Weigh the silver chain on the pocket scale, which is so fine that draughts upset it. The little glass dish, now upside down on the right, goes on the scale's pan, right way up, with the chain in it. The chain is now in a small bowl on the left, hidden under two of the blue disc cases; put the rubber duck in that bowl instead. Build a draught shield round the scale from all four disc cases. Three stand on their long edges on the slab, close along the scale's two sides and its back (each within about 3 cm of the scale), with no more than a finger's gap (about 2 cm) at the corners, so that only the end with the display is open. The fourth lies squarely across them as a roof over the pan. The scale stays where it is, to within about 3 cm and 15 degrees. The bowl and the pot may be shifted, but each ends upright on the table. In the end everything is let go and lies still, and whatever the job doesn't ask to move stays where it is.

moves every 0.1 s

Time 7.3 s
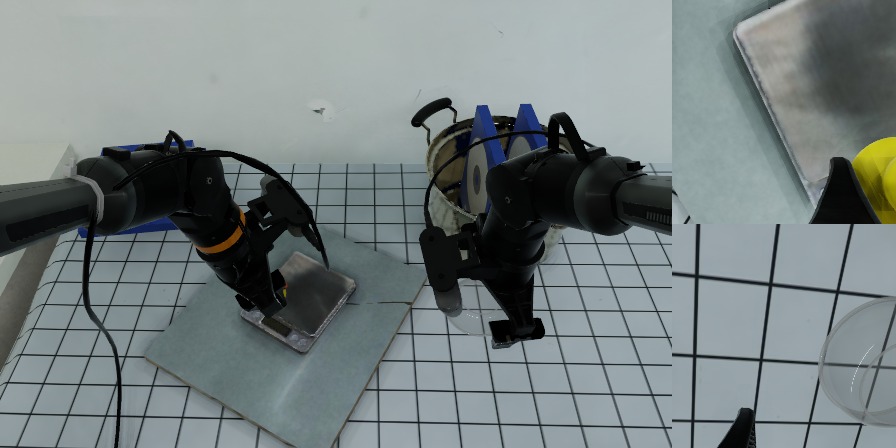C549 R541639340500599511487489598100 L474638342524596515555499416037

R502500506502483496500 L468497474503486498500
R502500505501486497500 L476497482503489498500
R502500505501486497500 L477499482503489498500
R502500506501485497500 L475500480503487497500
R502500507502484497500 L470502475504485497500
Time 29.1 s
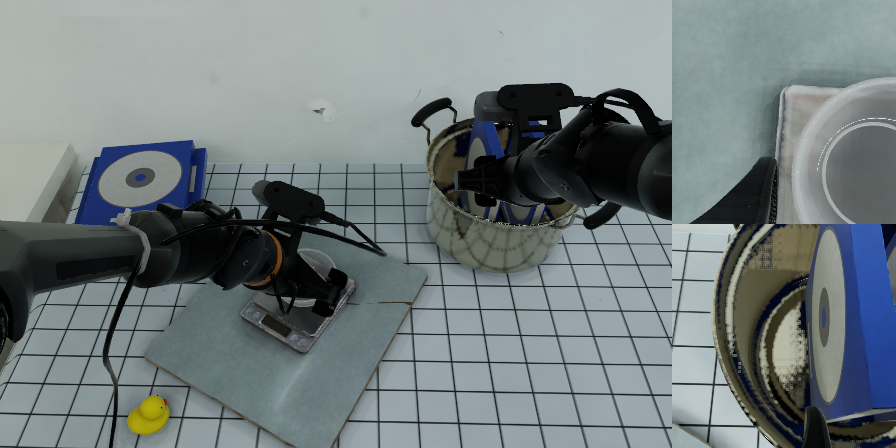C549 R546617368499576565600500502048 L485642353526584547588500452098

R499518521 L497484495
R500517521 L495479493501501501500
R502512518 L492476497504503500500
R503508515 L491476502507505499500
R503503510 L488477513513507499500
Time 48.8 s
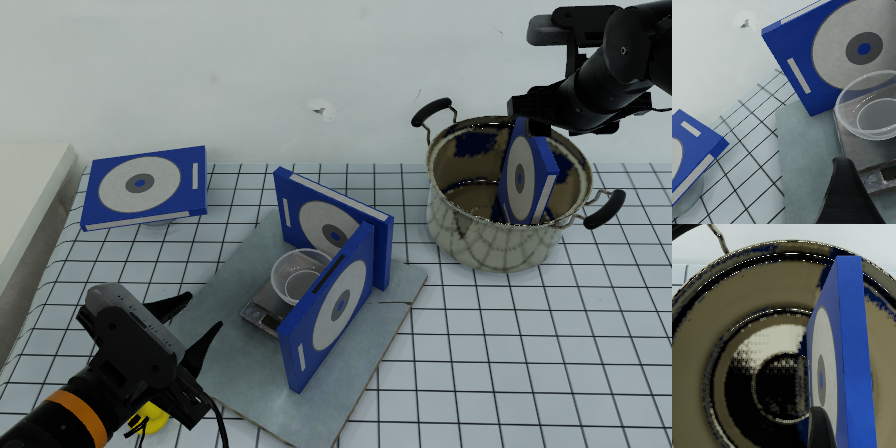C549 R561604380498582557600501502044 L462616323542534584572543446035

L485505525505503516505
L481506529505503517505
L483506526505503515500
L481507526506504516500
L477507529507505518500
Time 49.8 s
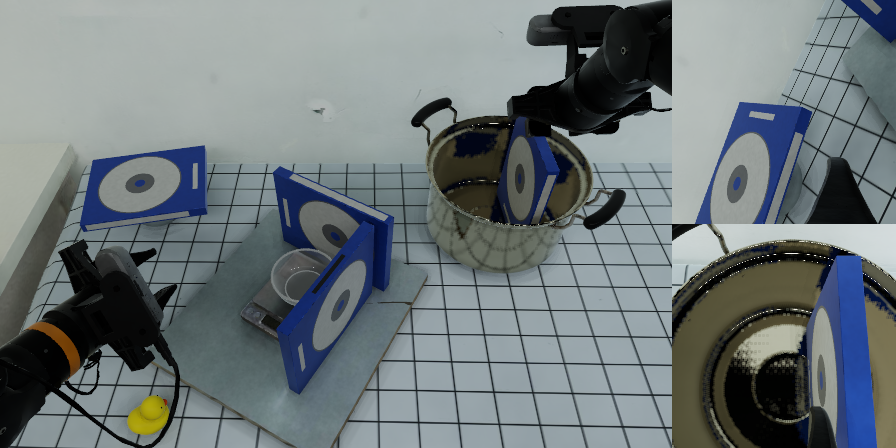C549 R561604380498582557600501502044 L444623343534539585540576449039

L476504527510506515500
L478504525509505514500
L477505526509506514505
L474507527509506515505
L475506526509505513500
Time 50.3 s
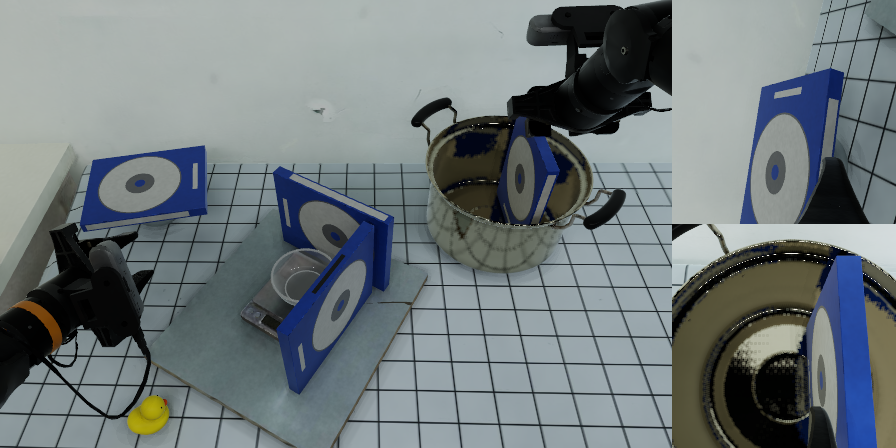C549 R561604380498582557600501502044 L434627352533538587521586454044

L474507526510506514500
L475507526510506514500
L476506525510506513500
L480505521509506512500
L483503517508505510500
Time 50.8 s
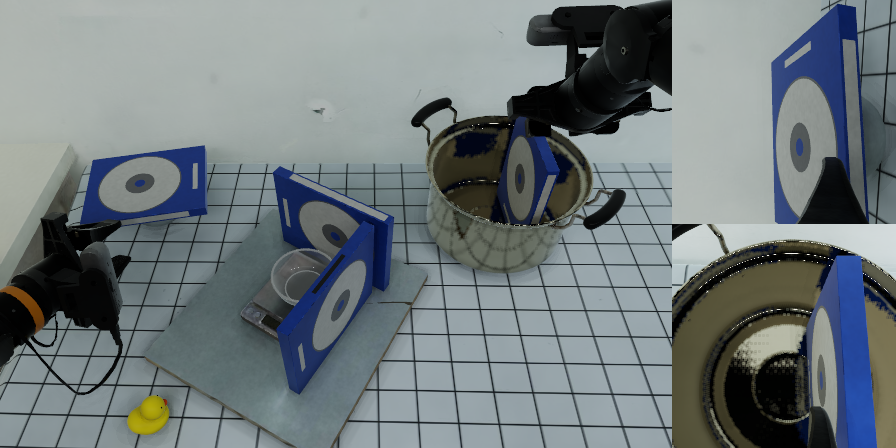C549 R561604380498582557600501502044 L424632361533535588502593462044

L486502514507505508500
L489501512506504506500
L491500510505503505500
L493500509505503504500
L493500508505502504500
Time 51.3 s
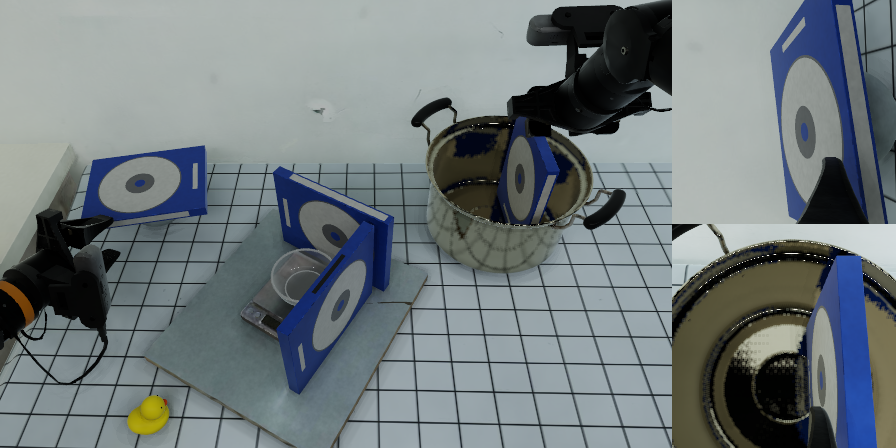C549 R561604380498582557600501502044 L420633365534533588493594467044

L493500508505502504500
L493500508505502504500
L494499507504502503500
L497498505504502502500
L499497504503502501500
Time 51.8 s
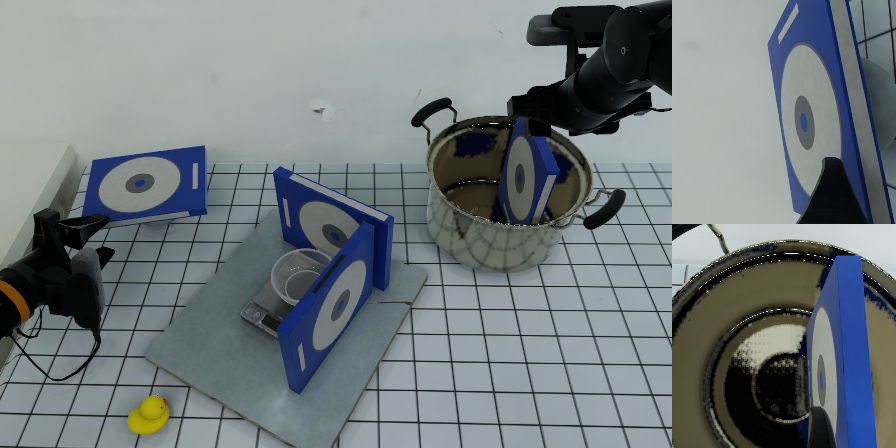C549 R561604380498582557600501502044 L418634366534533588489595469044

L500497504
L500497504
L499497503
L499498502
L500498501
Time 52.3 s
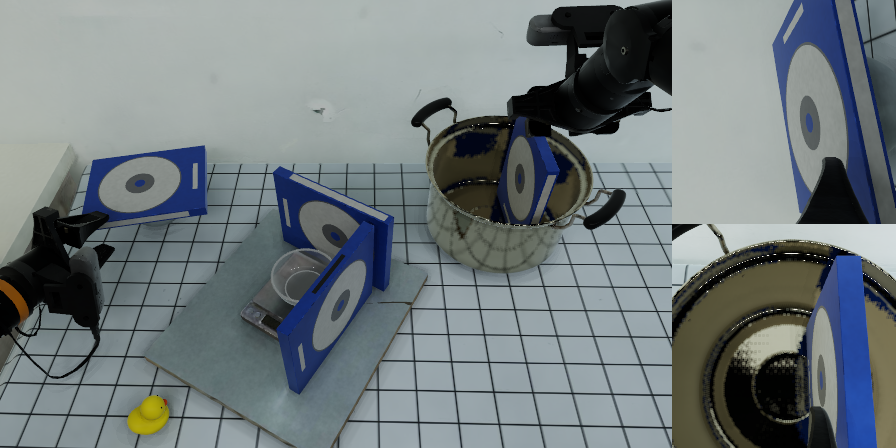C549 R561604380498582557600501502044 L418634367535531588489595471044

hold
hold
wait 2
L501501504
L503502508501499499500
L506504516503499498500
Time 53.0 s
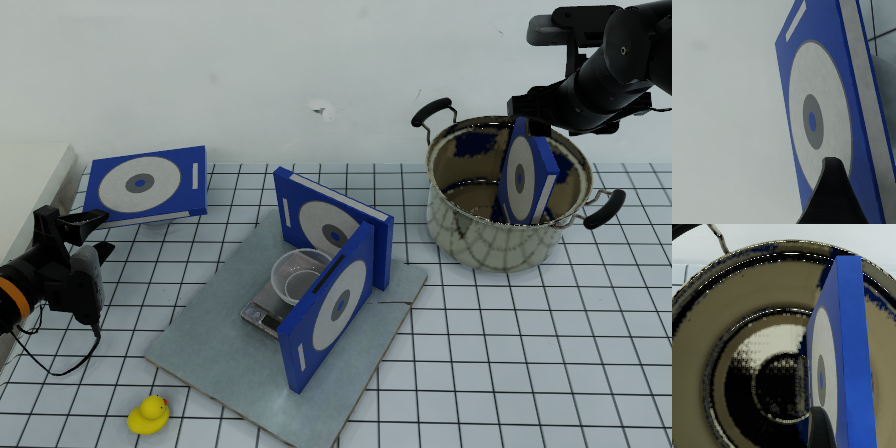C549 R561604380498582557600501502044 L417634368535530589488595472044

L509505522504499498500
L510504524505499498500
L509503523505499498500
L507502518504499498500
L505502514503499498500
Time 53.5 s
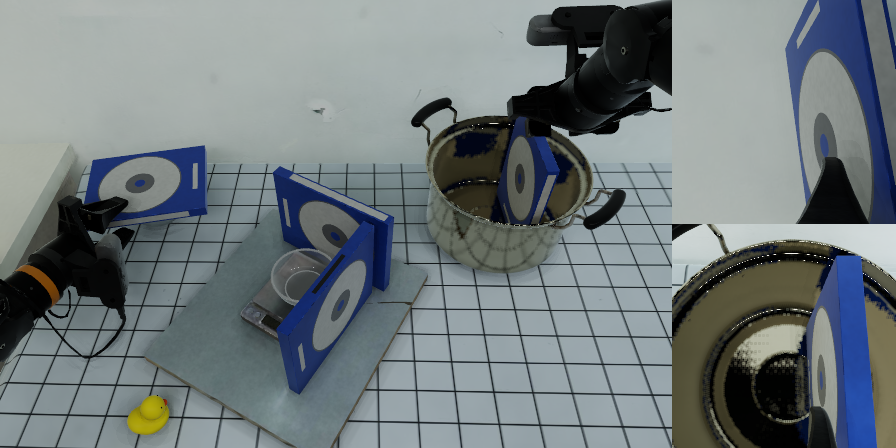C549 R561604380498582557600501502044 L421636376536524590491597478044

L503501509
L503500506
L502498504
L502496502
L501491501500500500484
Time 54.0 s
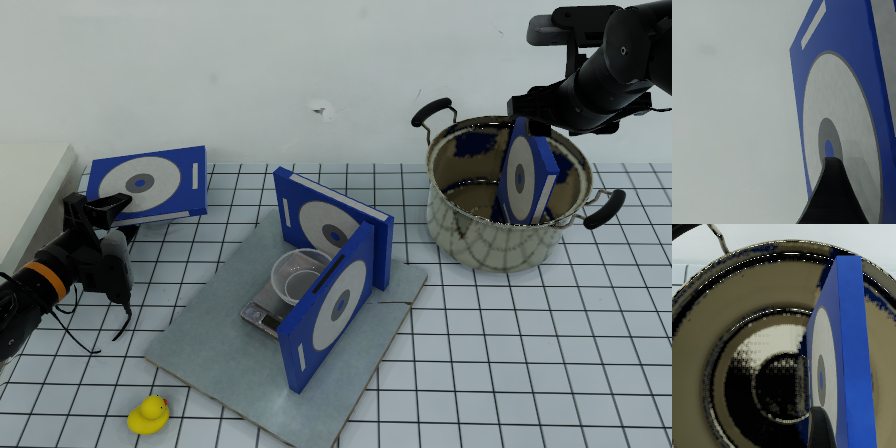C549 R561604380498582557600501502044 L422636378536523591492597479041

L501487501500500499484
L501482501500500499472
L501481500499500499480
L501477499499499500481
L500477498497499500485
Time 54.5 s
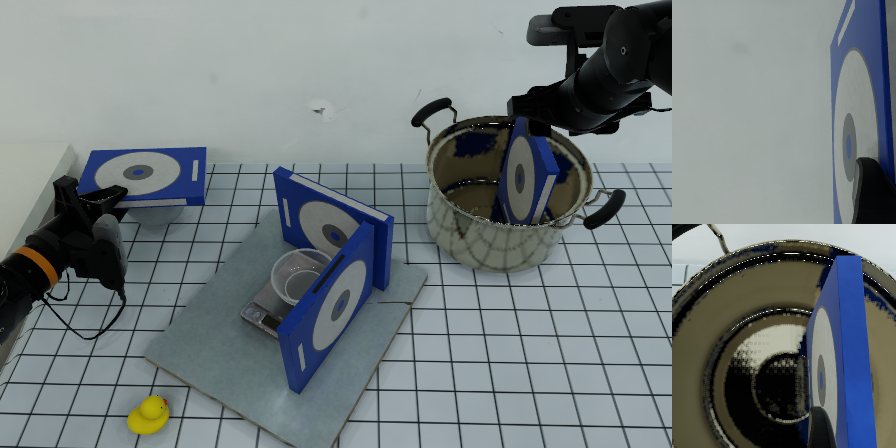C549 R561604380498582557600501502044 L422629379536521591492598481015

L499474499496498499486
L499468501497497497486
L494470503495492494490
L490474504493488492490
L487478504491484489490
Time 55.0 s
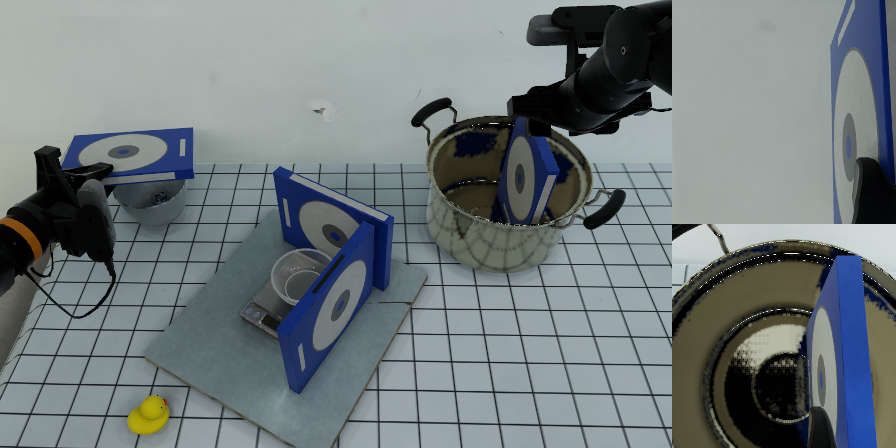C549 R561604380498582557600501502044 L419619380529525592497597474015

L485480503490481486490
L485481500490481484490
L486482497490481483490
L488484494491481482490
L489485492491482481490
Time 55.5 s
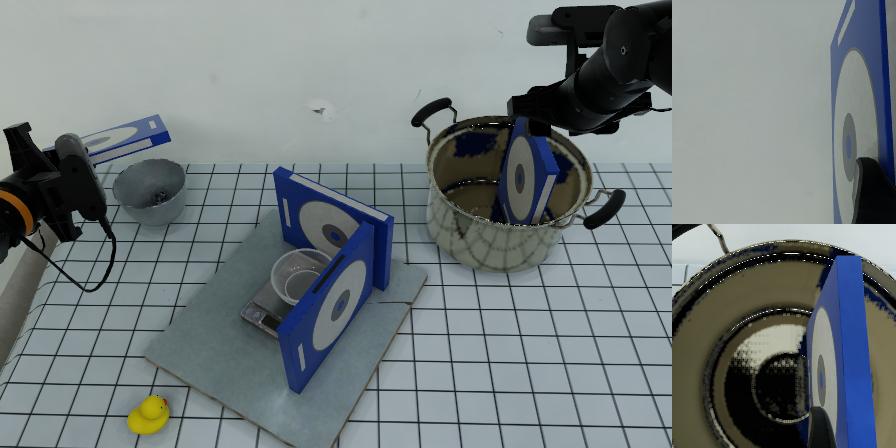C549 R561604380498582557600501502044 L414613380511534593523590464015

L490487492491482480490
L491489491491482480490
L492490492492482481490
L492488493493482481490
L492487492494482481490
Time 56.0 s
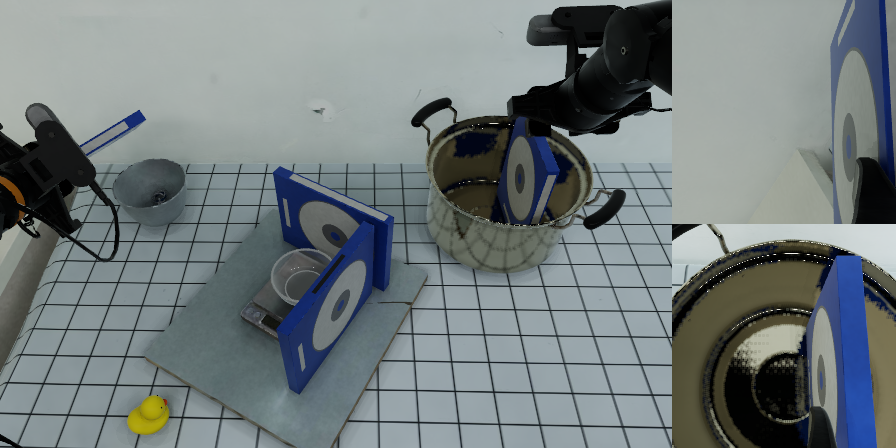C549 R561604380498582557600501502044 L410611377500545589549578461015

L493487490494482480490
L495487487494482480490
L497488484494482480490
L498489480494483480490
L499490477494483480490
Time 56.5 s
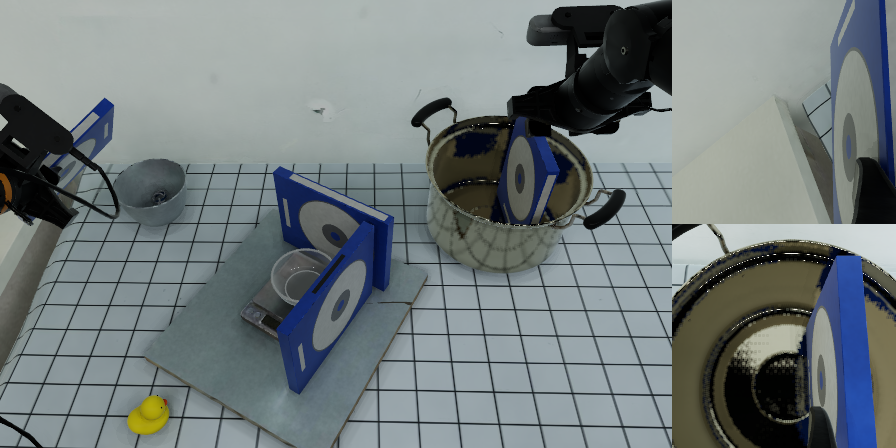C549 R561604380498582557600501502044 L407609371490556582576557470015

L499493473494483480490
L500496470493483480490
L500502467492483480490
L500508465491483481490
L501513465490484481490
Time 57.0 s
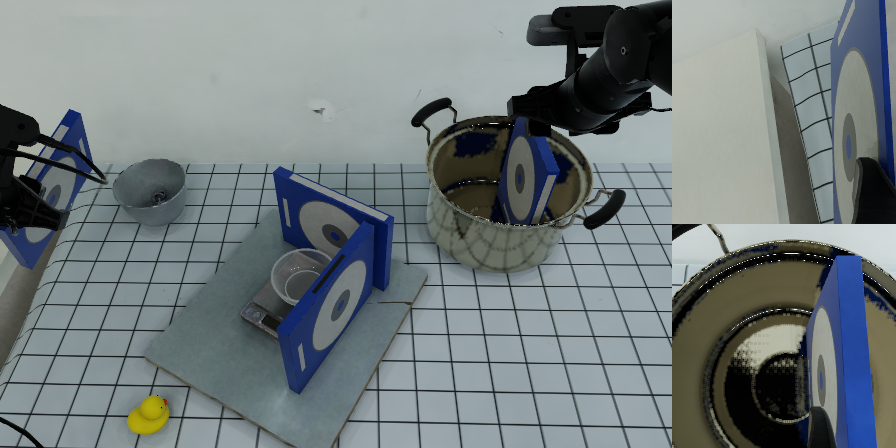C549 R561604380498582557600501502044 L406609360487567573592535484015

L502516465490484481490
L503517468490484482490
L503516472490485483490
L503513477492488486490
L504510481493490488490
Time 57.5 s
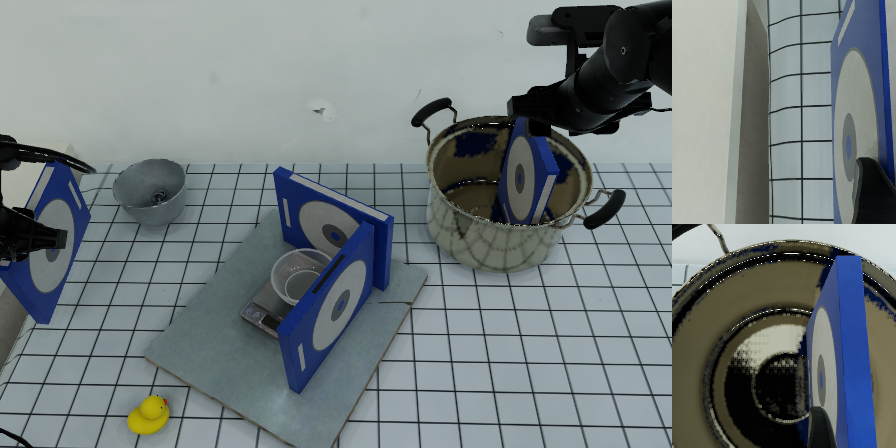C549 R561604380498582557600501502044 L407616349490578561599514498015

L504508484495491490490
L504507485495492491490
L504506487496493493490
L504505488496494493490
L503503490497496495490
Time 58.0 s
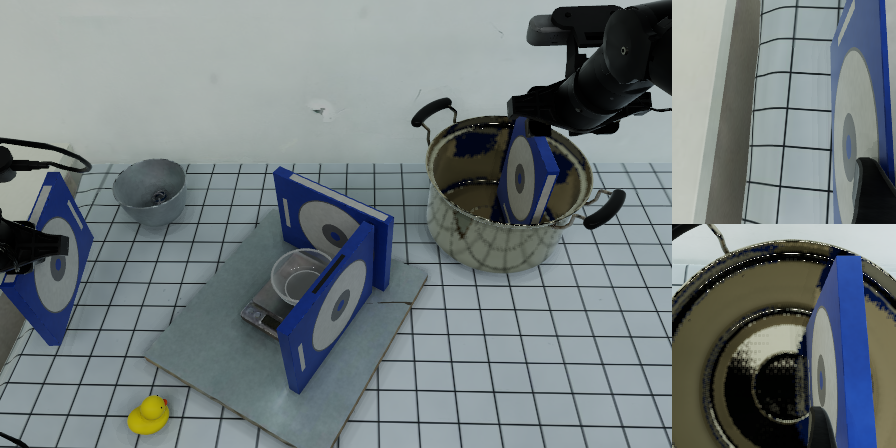C549 R561604380498582557600501502044 L408619346492582556600506506015

L503503490497496495490
L503503489497495495490
L503503490497496495490
L503502491498496496490
L503500493498498497490
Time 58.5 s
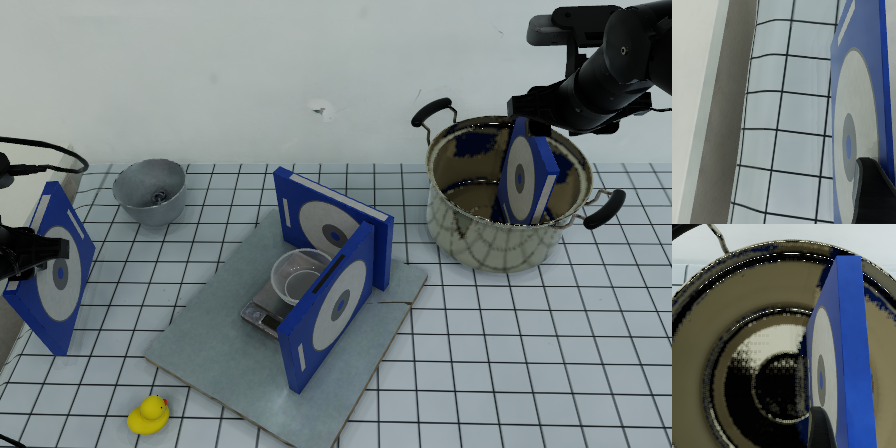C549 R561604380498582557600501502044 L409620344493584553600502510015

L502499494499498498490
L502499495
L502498496
L502498496
L502499496
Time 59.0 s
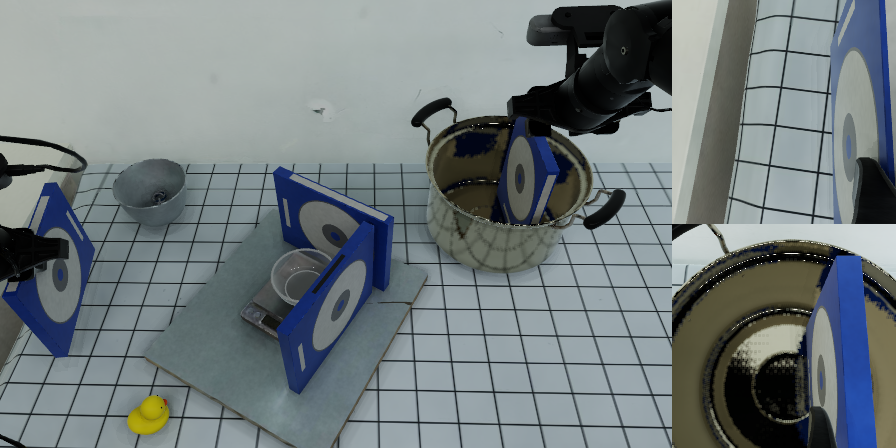C549 R561604380498582557600501502044 L409620343493584553599501511015

L501500497
hold
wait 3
L499502499
L499503498
L499507498499500499490
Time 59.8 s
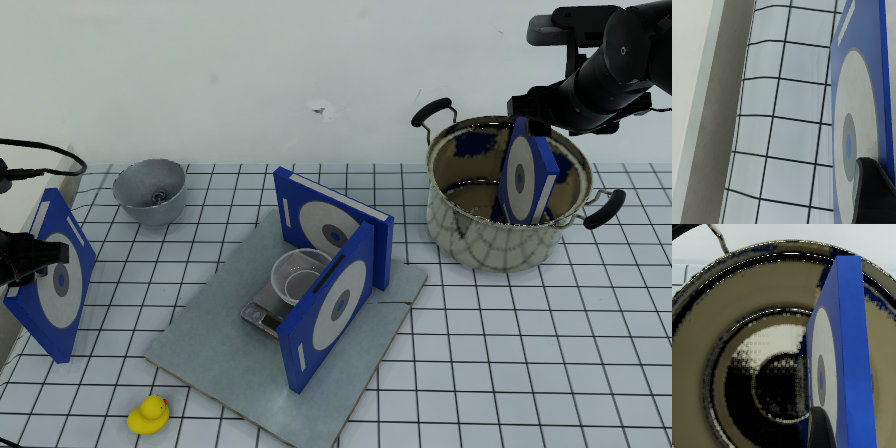C549 R561604380498582557600501502044 L409621342494585552599500512015

L498509499
L498511500
L499514501
L499513503
L498511504
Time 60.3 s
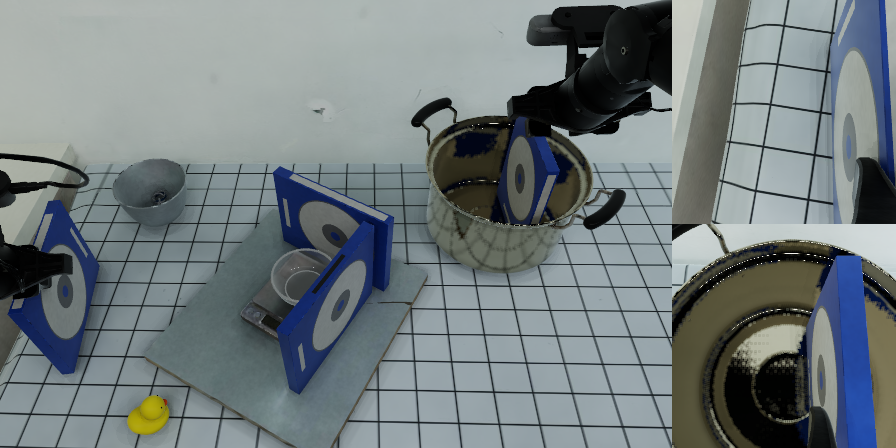C549 R561604380498582557600501502044 L409624340495586551599499513015

L498508504
L498506504
L499504504
L499503504
L498503503501501501522
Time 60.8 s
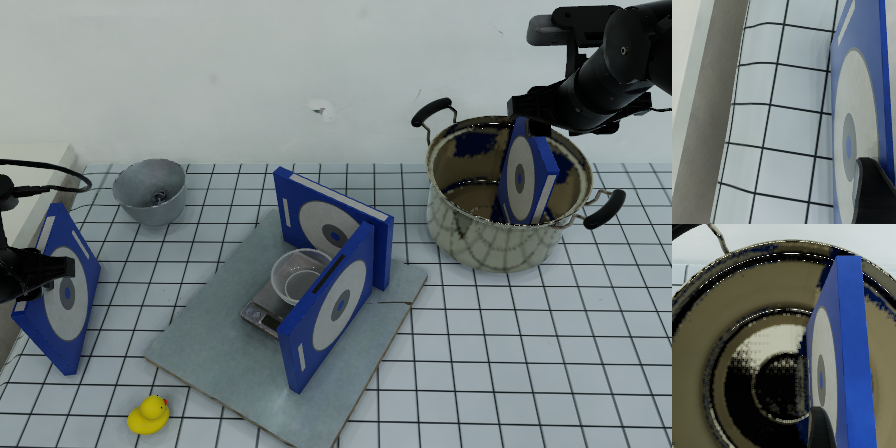C549 R561604380498582557600501502044 L409626341495586551599499513017

L498503503501501501522
L499503503501501501517
L499503501
L499503500
L500502499
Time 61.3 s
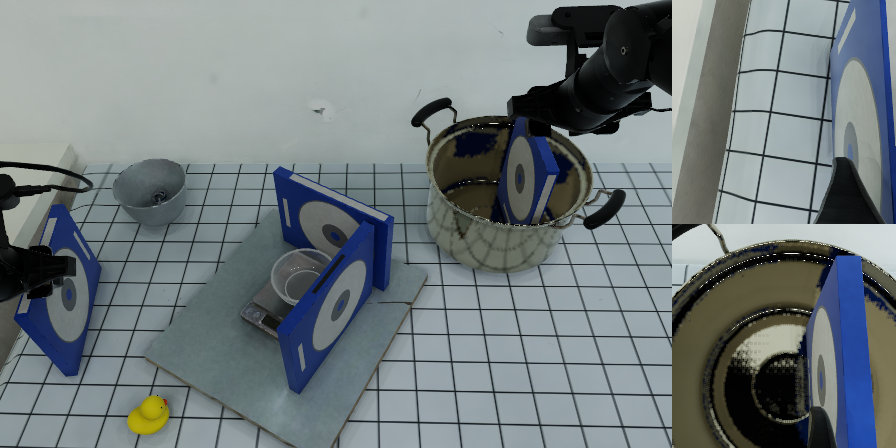C549 R561604380498582557600501502044 L409626342494585552599499512035

L500501499
L500501500
hold
L500496499
L500492498
L500483494
L501474491
L502467493
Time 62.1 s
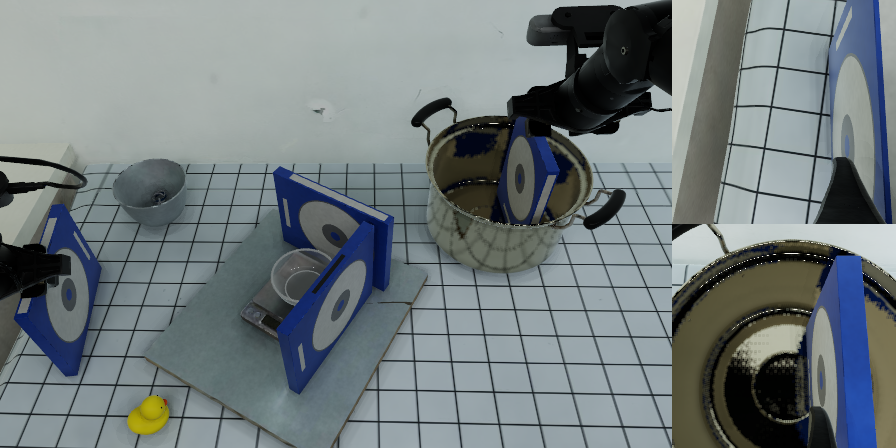C549 R561604380498582557600501502044 L409622340495585552599499512035

L502465497499501500500
L503469512498502500500
L505474526497503499500
L504482525497502499500
L507491528496502499509
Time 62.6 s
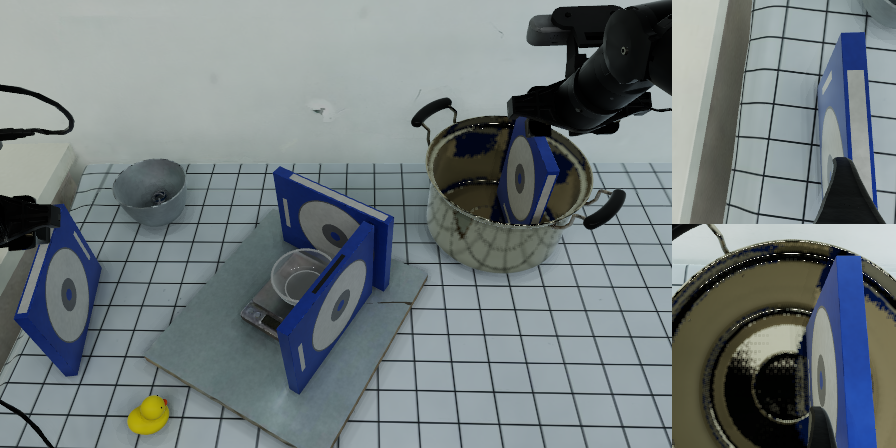C549 R561604380498582557600501502044 L410612348496586552600499509037

L508494532495503500509
L509494539495503500505
L507495529496502500500
L507497528496502500510
L508499532496502500510
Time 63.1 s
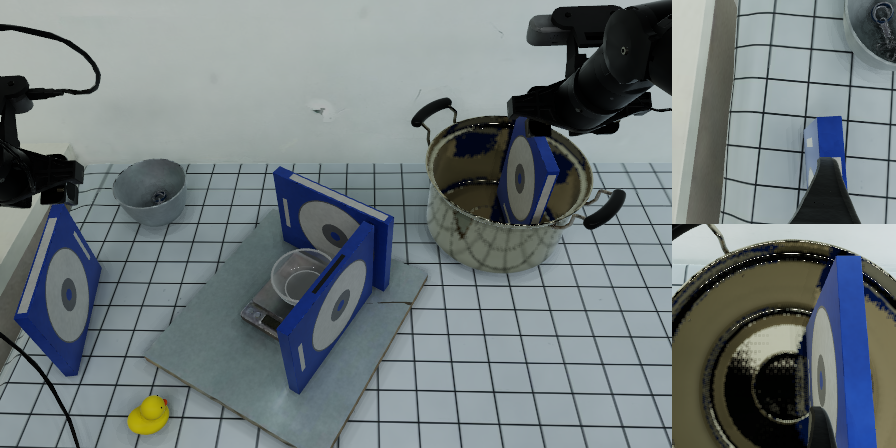C549 R561604380498582557600501502044 L412611362498588548600499506050

L510499538496502501506
L508499526497501501500
L509503525497501501511
L510507529497501500511
L512510536496501500506
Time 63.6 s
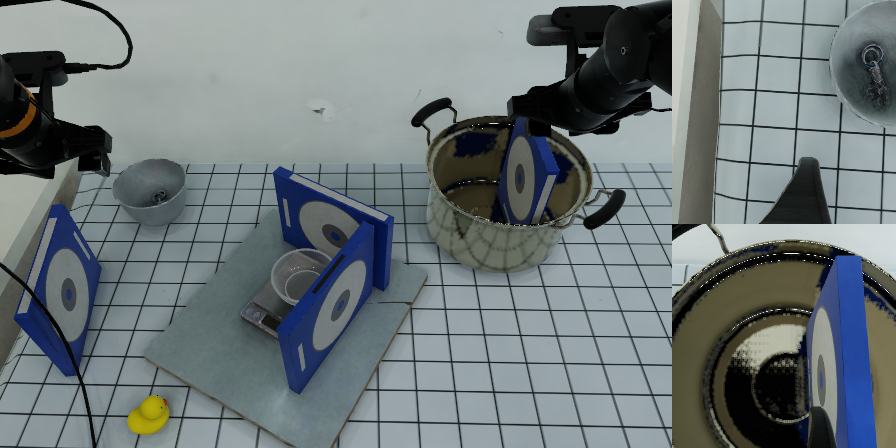C549 R561604380498582557600501502044 L415613376499589545600500504064

L513517535496501500509
L514521532495501500508
L514523530495501500505
L511516520496500500500
L510514515
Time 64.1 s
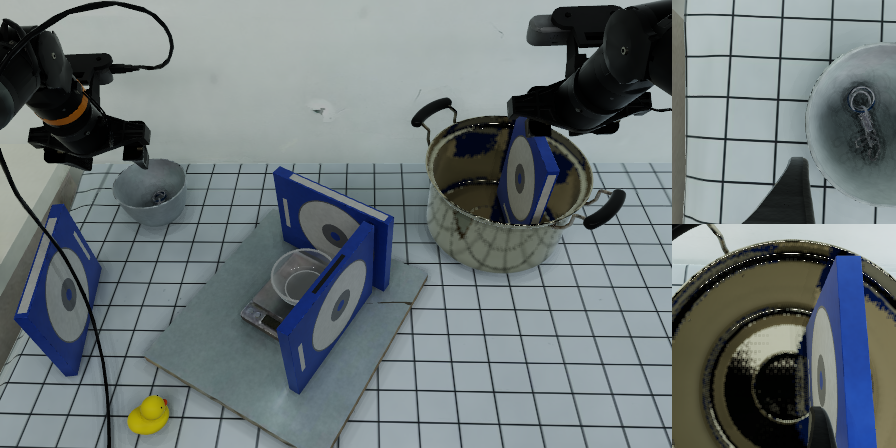C549 R561604380498582557600501502044 L420623389500591541600499502072

L509513514
L509512514
L508511512498500501500
L507508509
L506505506
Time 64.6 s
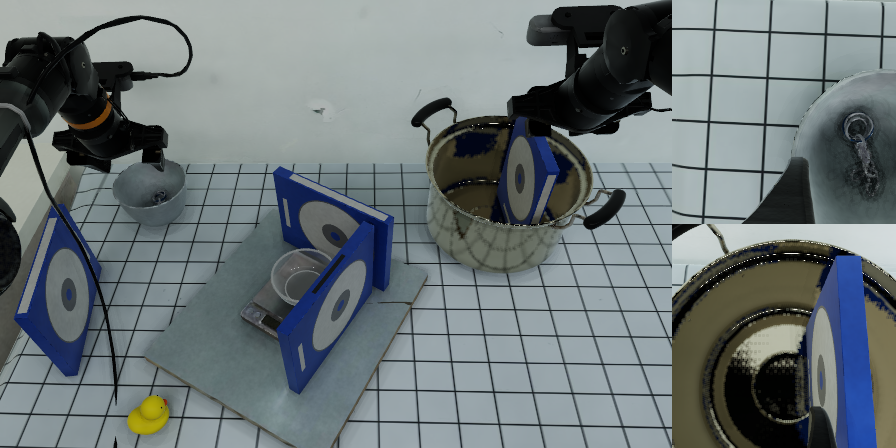C549 R561604380498582557600501502044 L422630395500592540600500502072

L506504504
L505503503
L505502503
L505502503
L506502503
